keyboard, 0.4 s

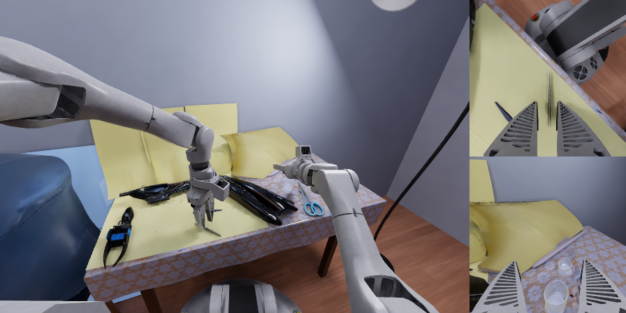R 245 445 758, -3 42 91, 100 3 2, 119. L -107 534 507, 0 100 0, -49 0 -87, 36. Base. Camera 571, 0 46 89, 100 0 0

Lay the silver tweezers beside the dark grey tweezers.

L> d2 f18 s4 x1
